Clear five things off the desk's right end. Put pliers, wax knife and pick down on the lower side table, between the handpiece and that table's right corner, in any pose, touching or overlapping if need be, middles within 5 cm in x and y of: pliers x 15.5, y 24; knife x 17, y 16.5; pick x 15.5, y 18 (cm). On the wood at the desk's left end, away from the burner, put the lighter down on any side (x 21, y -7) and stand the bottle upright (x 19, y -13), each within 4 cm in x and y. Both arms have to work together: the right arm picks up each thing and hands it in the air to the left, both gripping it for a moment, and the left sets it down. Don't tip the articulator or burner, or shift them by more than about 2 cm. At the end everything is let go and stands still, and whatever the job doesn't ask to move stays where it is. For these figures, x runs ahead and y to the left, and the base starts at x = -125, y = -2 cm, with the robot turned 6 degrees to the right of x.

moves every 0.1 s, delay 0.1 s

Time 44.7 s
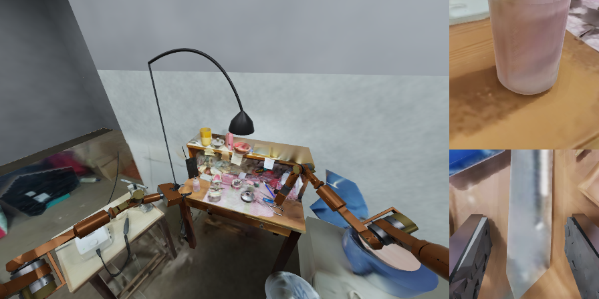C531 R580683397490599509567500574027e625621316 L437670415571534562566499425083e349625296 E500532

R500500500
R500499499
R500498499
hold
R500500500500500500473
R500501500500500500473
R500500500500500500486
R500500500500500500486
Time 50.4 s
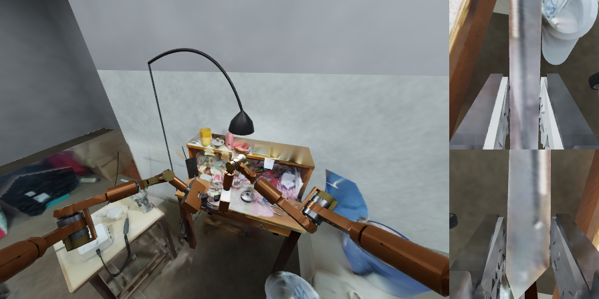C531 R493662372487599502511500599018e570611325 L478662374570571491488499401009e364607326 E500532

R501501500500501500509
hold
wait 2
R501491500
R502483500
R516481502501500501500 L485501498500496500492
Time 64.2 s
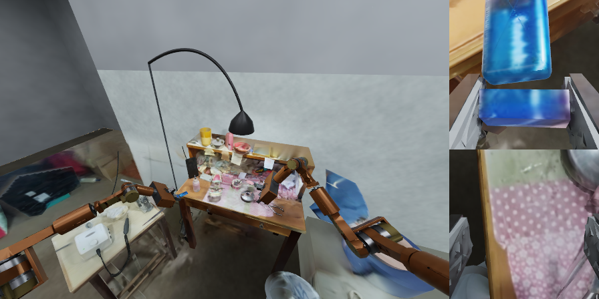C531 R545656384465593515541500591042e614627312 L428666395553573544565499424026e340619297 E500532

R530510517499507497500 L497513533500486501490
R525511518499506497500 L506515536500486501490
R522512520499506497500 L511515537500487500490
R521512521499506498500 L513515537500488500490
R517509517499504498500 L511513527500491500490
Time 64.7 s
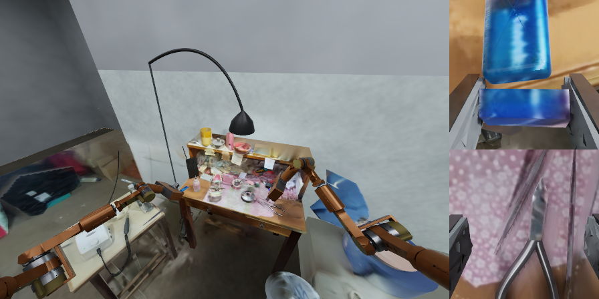C531 R560663393473595516552500585042e619625313 L427675414538574556583499445026e354625301 E500532

R513507513499503498500 L509511517500495500490
R507503507 L504511509
R502501502 L502510504
L502508502
L501506501
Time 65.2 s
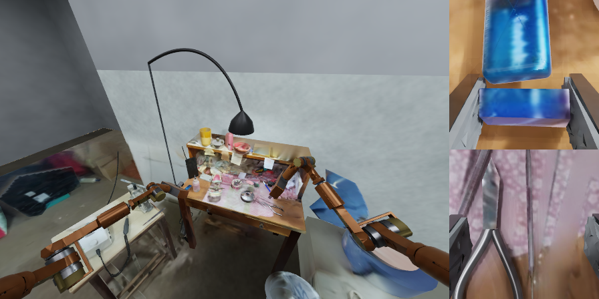C531 R565666398476596516556500583042e620623315 L430681421534574558587499451026e363626305 E500532

L500504500
hold
hold
hold
hold
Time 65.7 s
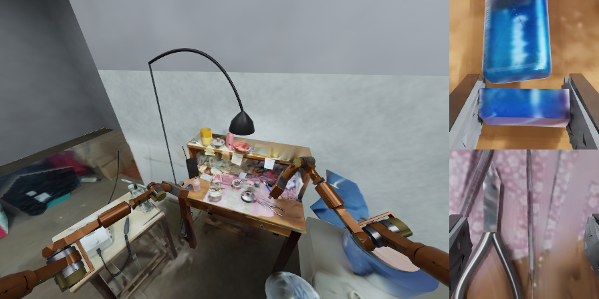C531 R565666398476596516556500583042e619623315 L431681422534573559587499451026e364626305 E500532

R501508500498500498495 L500500500500500500514
R502516500497500495495 L500500500500500500513
R502524501495499492481 L500500500500500500509
R503531502493498490482
R502526501495499493493 L499489498
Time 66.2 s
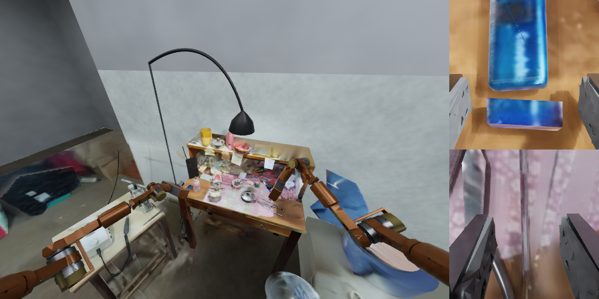C531 R567674399485598510555500584021e617622318 L431681422534573559587499451039e364626305 E500532

R500519501498500497500 L498478496
R500515500 L498476495
R500511499 L497476496
R500507500 L497475496
R500505500 L497475496
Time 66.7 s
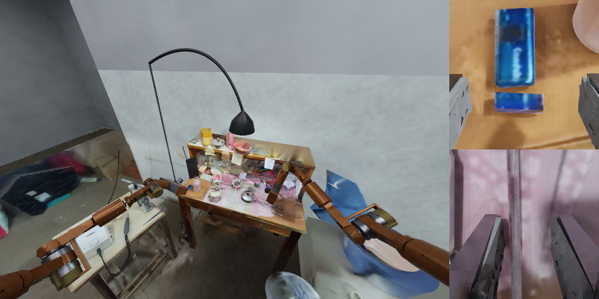C531 R567682400489599508554500584017e613621319 L430671419534574559587499451039e360625305 E500532

R500502500 L498486498
L500497500
hold
hold
R500500500500500500484
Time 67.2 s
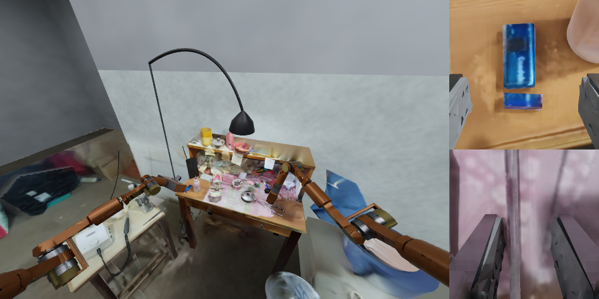C531 R567683400489599508554500584017e613621319 L429666418534573559587500451039e358624306 E500532

R500501499500500500484
hold
hold
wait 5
R500490500 L503497487500507500500
R500480500 L507494475501514500500
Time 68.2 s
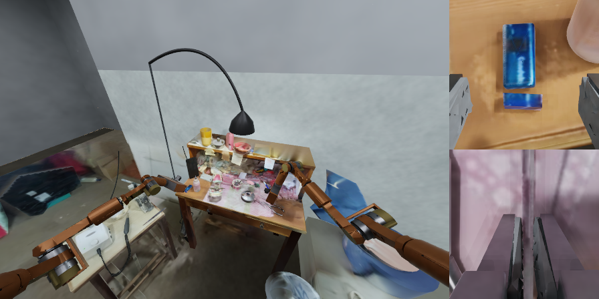C531 R567682400489599508554499584003e613621319 L430665417535573558586499449039e357624305 E500532

R499475497 L506493472501515499500
R497472493 L506495471500515499500
R495468488 L506495472500515500500
R494466484 L506494472500515500500
R497481491 L503497484500509500500
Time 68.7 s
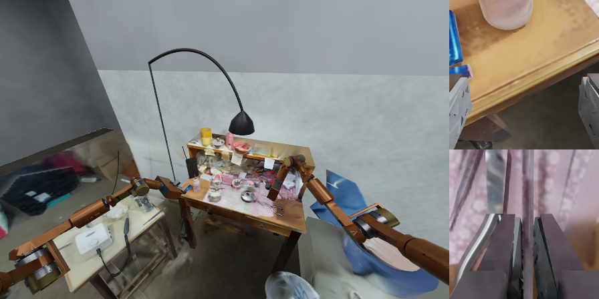C531 R565668395490599507554499584003e614620320 L434662402551573546567499426039e347621302 E500532

R500496498 L500500497
hold
hold
R488497494500498500498 L506498496500504500500
R476494487500495500498 L513497491500508500500
R463491479500493500498 L520497486500512499500
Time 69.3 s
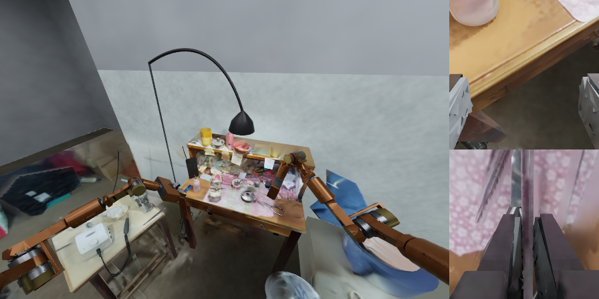C531 R562664392490599508553499585003e613620320 L436661398555573541560499420039e345619302 E500532

R452488473500492500498 L526495482500516499500
R448490474500491500498 L528494482500517500500
R446492477500490500498 L527494482500516500500
R444495481500490500498 L527494482500516499500
R443497485500490500498 L528495482500517499500
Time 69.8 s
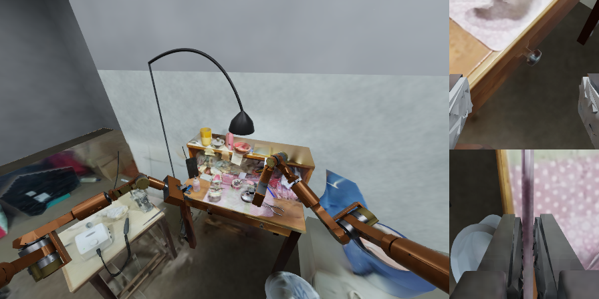C531 R536660378488599505538500593003e598621320 L450658389566572523534499406039e348616309 E500532

R442500489500489500498 L528494482500517499500
R441502492500489500498 L528494482500516499500
R441504494500490500498e453488500 L528494482500516500500
R441505495500489500498e453486500 L528494481500517500500
R452504494500491500498 L523495485500514499500
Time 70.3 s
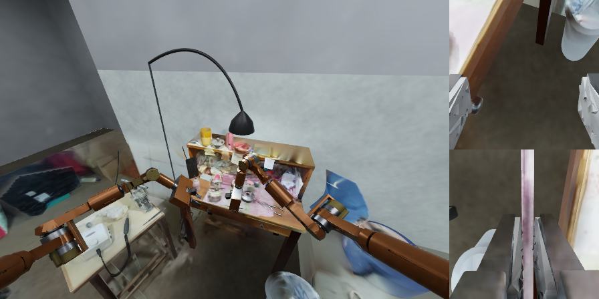C531 R501661373488599502516500599003e576616322 L466656377570571498498499400039e357614317 E500532

R464501497500494500498 L517496489500510499500
R481501498500497500498 L509498495500505500500
R495500499 L502499499
hold
hold
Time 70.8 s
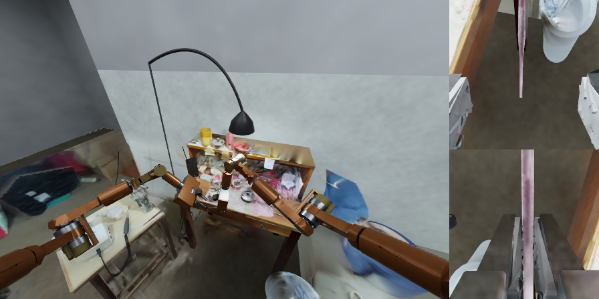C531 R492662373488599502511499599003e566611323 L471654375570571492489499401039e363613320 E500532

hold
L507506500500500500492
L513511500500499500492
L515512498500500500493
L515512499500500500495
L515512499500500500493
L515512499500500500494
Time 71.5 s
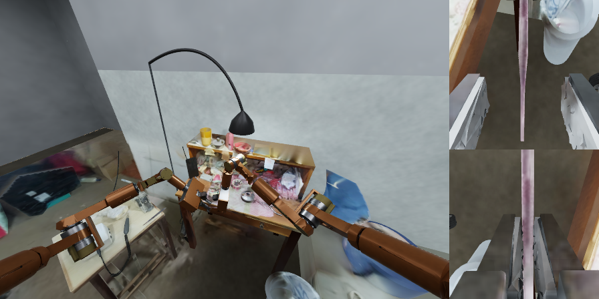C531 R492662373488599502511499599003e566611323 L478660374570571492489499401024e367615320 E500532

L508507499500500500479
L502502499500500500480
hold
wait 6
R500500500500500500520
R500500500500500500520
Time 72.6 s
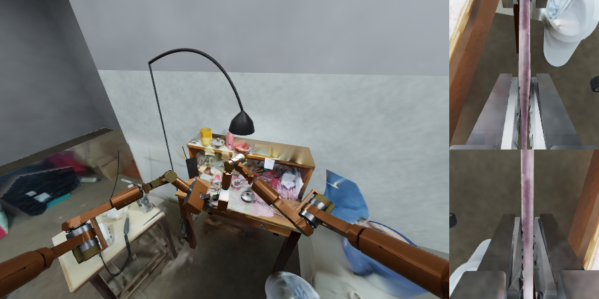C531 R492662373488599502511500599008e566611323 L481663374570571492489499401003e371616320 E500532

R500500500500500500508
hold
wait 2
R501492500
R502484500
R512481500500501501504 L485500499499496500498
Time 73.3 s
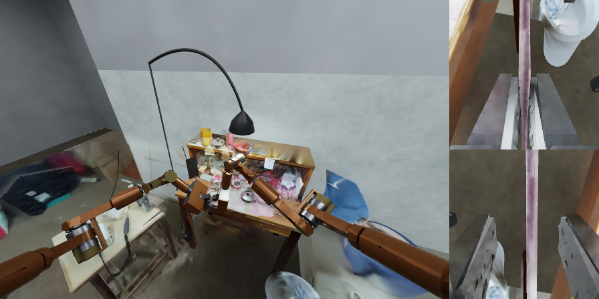C531 R492660372488599502511499599023e567612323 L481663374570571492489499401003e369616319 E500532

R523480500500503501500 L471501497499492500498
R535489501501505502510 L454503494500488501498
R543500499501506503509 L441503492500485501498
R547504499500507502510 L436505493499485502498
R547504499500508502509 L436506493499485502498
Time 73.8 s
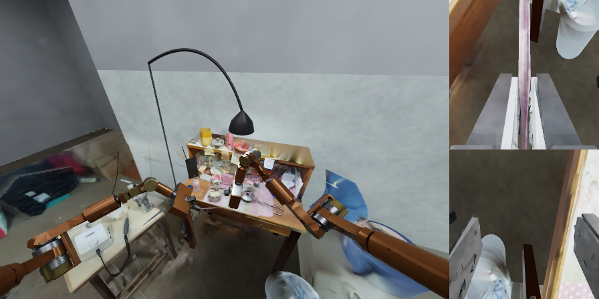C531 R508653373485599505519498598038e580617322 L459663371570572505510498400003e352619307 E500532

R547504499501508502511 L437508496500484501498
R547504499501507502509 L437510498500483501498
R547504499501507502510e532516483 L438515501499484502498
R547504499501507502508e531515482 L438518504499484502498
R546504499501507503510 L440519509499483502498
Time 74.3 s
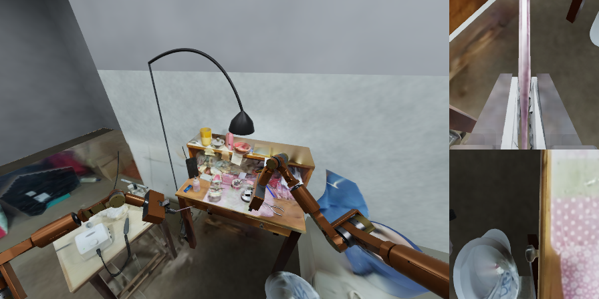C531 R533654372481598509533498595059e598626315 L426668371563573525539498408003e331619285 E500532

R547504500500507503509 L441522510499484502498
R544506504500508502510 L443524513499484501498
R542508508501508502508 L444525515499484501498
R534509509501506502500 L446525515499484501498
R527509510500506502500 L446526516499484501498
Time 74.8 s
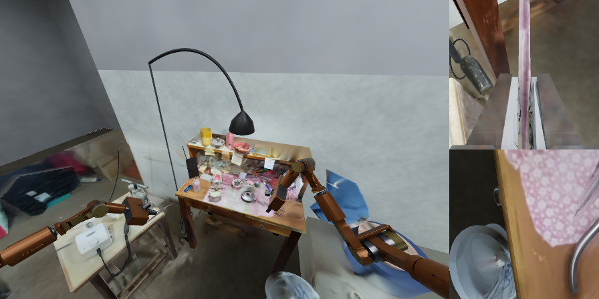C531 R557657374478597512546499589075e615630307 L395680379551575542566498425003e324619271 E500532

R522509514500506502500 L450529515499487502498
R520510516501505501500 L455532514500488501498
R519511517501505501500 L467535513500492500498e512511500
R518511518500505502500 L479537510499497500498
R514508514500504502500 L489534508
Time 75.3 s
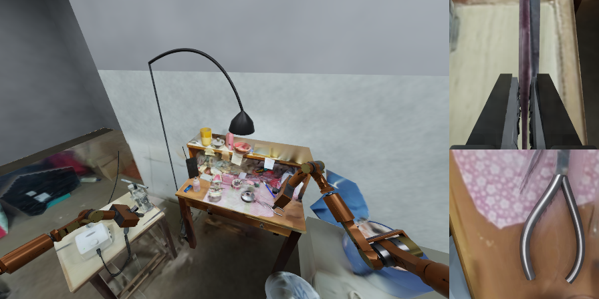C531 R567662383476596516554500584075e621630305 L370698386539577551580499440003e326621268 E500532

R511506510501503501500 L492532507
R506504505 L496522504
R502501501 L500512502
L501508501
L501506500
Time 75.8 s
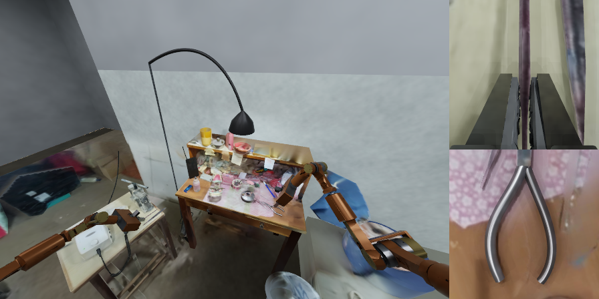C531 R571665386476595518557499582075e622630304 L367710388539577551581499441003e331624272 E500532

L500503500
hold
hold
hold
R501508498499501499500 L500501500500500500514
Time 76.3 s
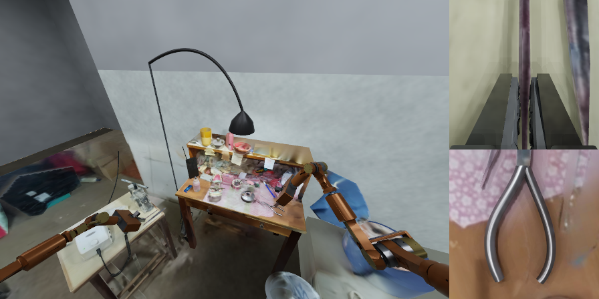C531 R571665386476595518557499582075e622630304 L367711388539577551581498441003e332625272 E500532

R503516496498501497500 L500500500500500500514
R504524493497501496493 L500500500500500500506
R505530491496502495493
R504527493497501496500 L498489498
R502521497 L497478496
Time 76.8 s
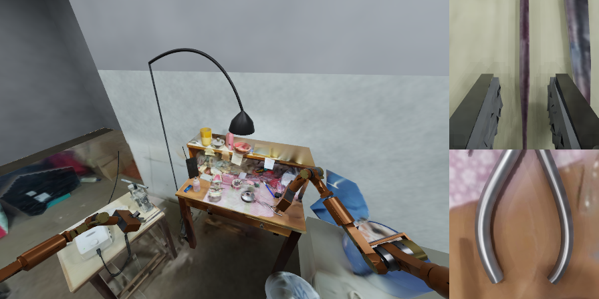C531 R574675384482597514559500581069e622631302 L368710388539577551581498441016e331625272 E500532

R501515498 L497475496
R500511499 L496476496
R500507500 L496476496
R499504500 L496475496
R499502500 L497486498
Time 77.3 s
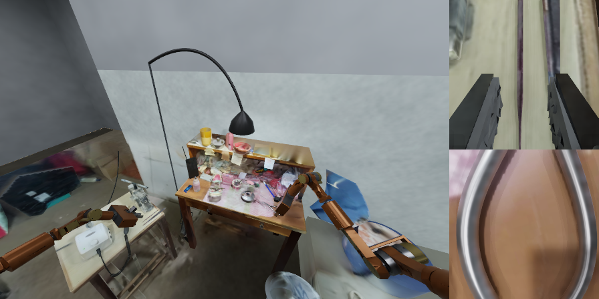C531 R574682383483598513559500581069e622633300 L367697387539576551581498441016e326621269 E500532

L498497499
L499500499
L500501500
hold
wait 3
R500500500499501500460
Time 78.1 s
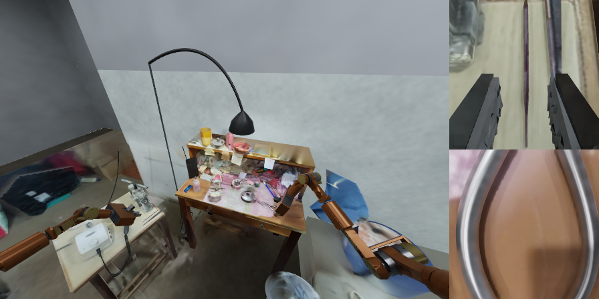C531 R574682383483598513559500581069e622633300 L366694387539576552581499441016e324619268 E500532

R501500500499501500460
R500500500500500500460
R500500500500500500460
R500500500500500500460
hold
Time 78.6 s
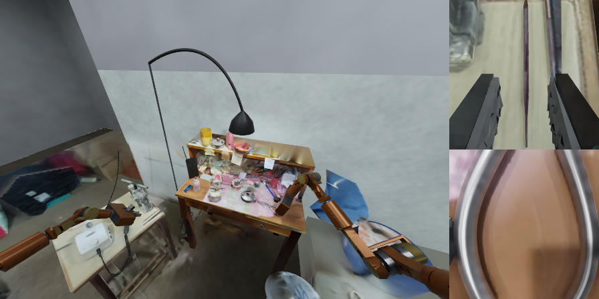C531 R574682383483598513560500580054e622633300 L366694387539576552581499441016e324619269 E500532

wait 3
R500494500 L510490503500504501500
R501488500 L520480506500507501500
R499479498 L531470510500511500500
R498472495 L540463513500515500500
R492468487500499500490 L545463510501515501500
R486466478500497500490 L549466505501514501500
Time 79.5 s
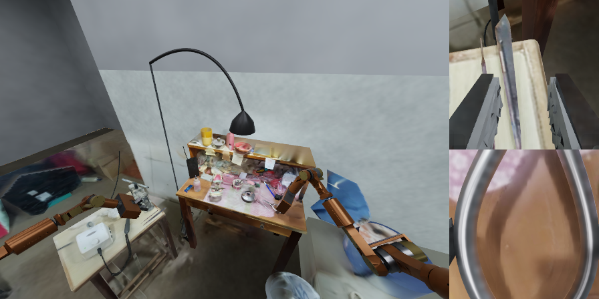C531 R574674380484598512560500580054e621632301 L381681390547577543568499427016e324616278 E500532

R470473474501492500490 L552472498500513500500
R457481472501488500490 L554477494500512500500
R451485474500486500490 L556481491500511501507
R449487477500486500490 L556484488500511501507e522509518
R445490484500485501490 L556486486500511500500e525510517
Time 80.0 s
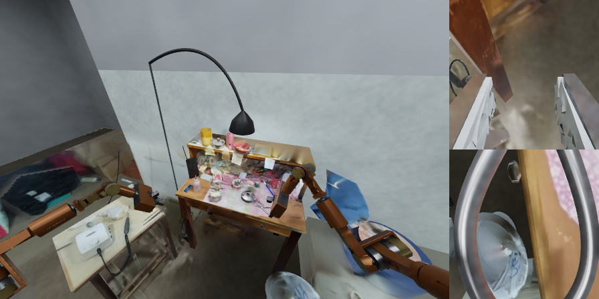C531 R555662366482598509544500590054e613632304 L410668387555578530549500413022e330616291 E500532

R443493491500484501490 L557487486500510500500
R442497501500485500490 L556486486500510500506
R442500508501485500490 L556486486500510500506
R443501512501485500490 L556486486500510501500
R444502515500486500490 L556486485500511501500
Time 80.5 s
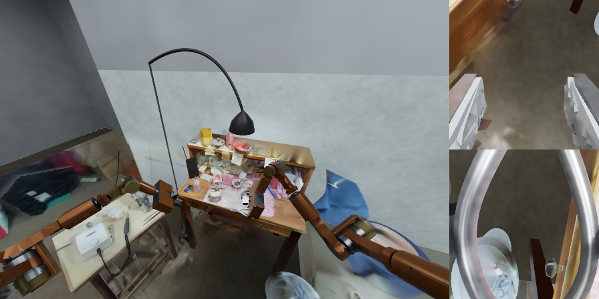C531 R524660365480598503516500599054e594627312 L440661379559579519531499405028e344619301 E500532

R445503517500486500490 L557485486500511500506
R444503517500485500490 L557485486500510500506
R455501513500488501490 L545488489500508500500e533502516
R466501510500492500490 L534491491500506500500e527502511
R482500505500496500490 L518495495500503500500
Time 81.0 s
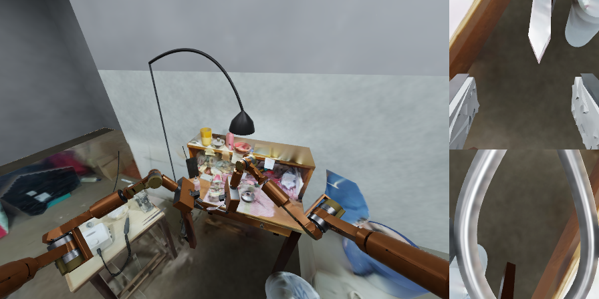C531 R497662373479598498491500600054e575616322 L468654372561579508513499401034e361619313 E500532

R495498502 L504499499
hold
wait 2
L505508502
L511517503
L513520503500501500492
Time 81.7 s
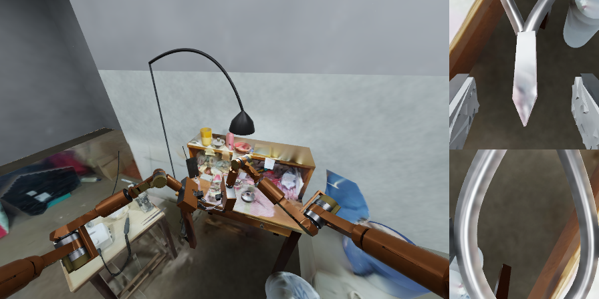C531 R494662374479598499489499599054e571613323 L472656372561579507512500401034e365620314 E500532

L513520503500501499492
L507511501500500499472
L502503499500500500474
L500500500500500500490
L500500500500500500490
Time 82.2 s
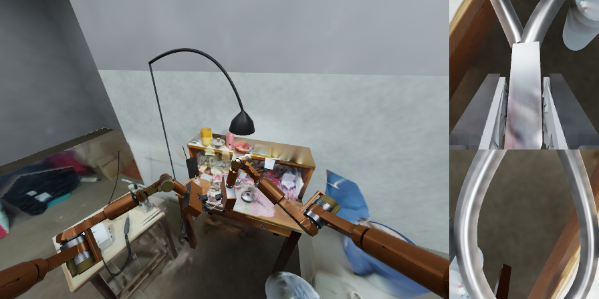C531 R494662375479598499489499599054e571613323 L476662373561579506512498401011e369622313 E500532

L500500500500500500490
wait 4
R500500500500500500520
R500500500500500500520
R500500500500500500513
hold
hold
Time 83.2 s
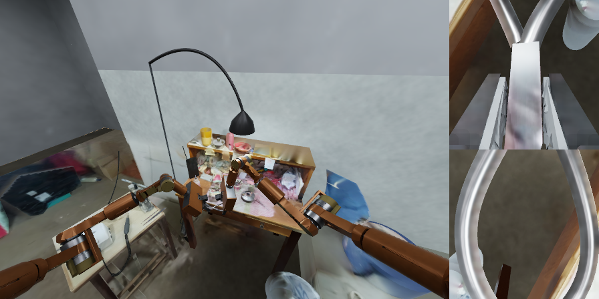C531 R494662374479598498488499599073e572613323 L476663373561579506512498401011e369622313 E500532

hold
R502490500
R504481500
R517480497501505501500 L490501499500495501490
R530482493501510502500 L480501498500489501490
R537492490500513503500 L468503497499483500490
R540501487500515503500 L459503496499479500490
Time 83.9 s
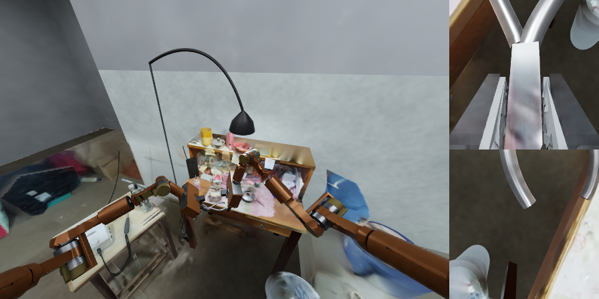C531 R502652372476597501498498600073e579616322 L470663372560579513523499403011e365624308 E500532

R541502487501516503506 L456504495499479501490
R541501487501515504506 L456504494499479501490
R541501487500515504500 L456504495499478501490
R541502487500515503500 L457506495499478501490
R540502487501515503505 L457507495499478501490
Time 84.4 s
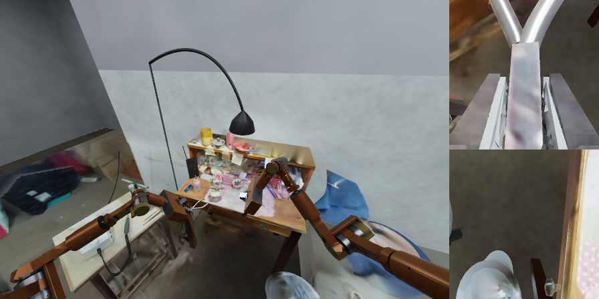C531 R523652365471595510527498596078e595629310 L447664370548580535561498421011e353630290 E500532

R540501486501515503505e523518469 L456508496498478501490
R533501489500512502500 L456510497499478501490
R525502492500509502500 L456511497499478501490e502512463
R513501496500505501500 L455513497498479500490
R503501498 L455515498499478500490
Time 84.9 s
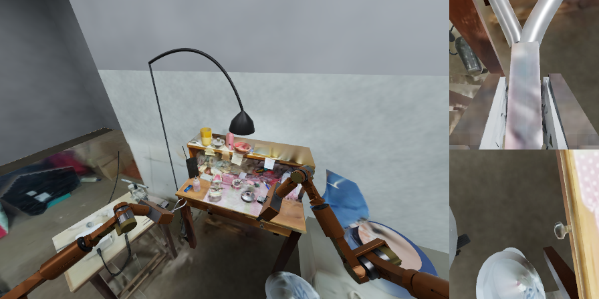C531 R541653360470594517548500588083e606636298 L422669369528582550589498454011e351636271 E500532

L454516498499478501490
L455517499498478501490
L454518500499478501490
L454519500499478501490
L454520500499478500490
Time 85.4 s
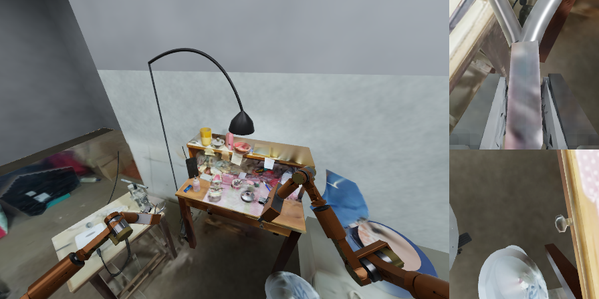C531 R542653359470594517549500587083e607637297 L396677369504583555600499495011e354639258 E500532

L455519500499479500490
L454520500498478501490e516507493
L454521501498478501490e517507497
L461526506499482500490
L465530511500485500490
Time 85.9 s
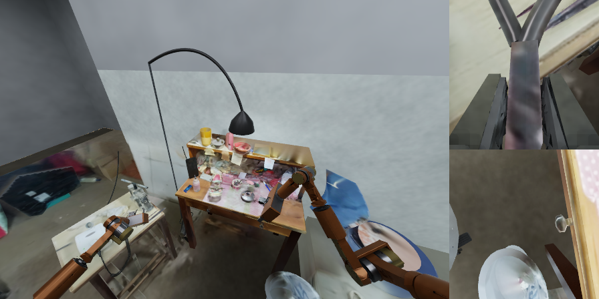C531 R542653359470594517549500587083e607637297 L372690369481585549593500536011e360642254 E500532

L475532516500492500490
L484533518500498500490
L490529517
L493526514
L496519508
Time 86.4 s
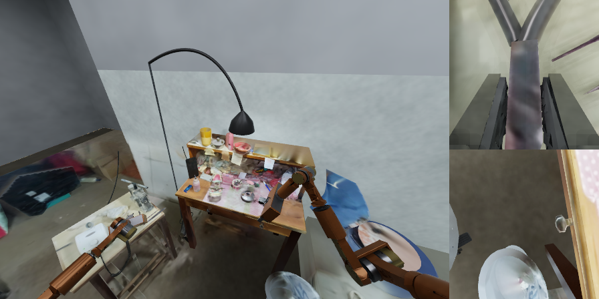C531 R542653359470594517549500587083e607637297 L361707376476585547589500546011e362643259 E500532

L499512503
L500507501
L500506500
L500503500
hold
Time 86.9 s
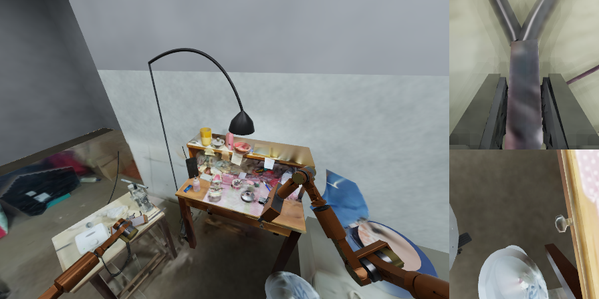C531 R542653359470594517549500587083e607637297 L360711379475584548589500546011e363643261 E500532

hold
hold
L500501499500499500516
L500500500500499500516
L500500500500500500508
hold
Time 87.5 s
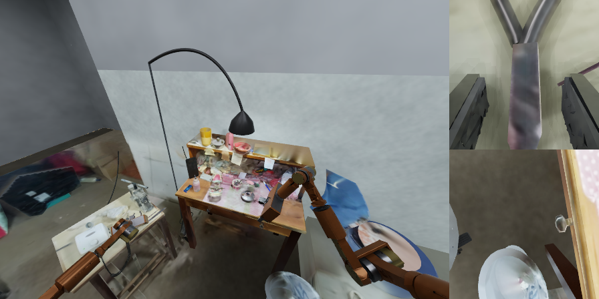C531 R542653359470594517549500587083e607637297 L360711379475584548589500546026e363643261 E500532

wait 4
L501493499
L501485498
L502477497
L502472496
L504470498
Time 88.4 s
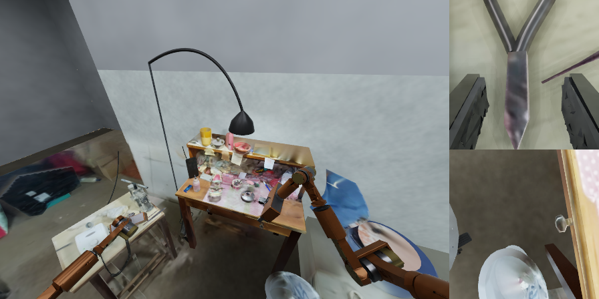C531 R542653359470594517549500587083e607637297 L361704378475584548589500547026e363643261 E500532

L505469499
L511464506500500500513
L517459513500500500513
L521457517500501500515
L522457518500500500512
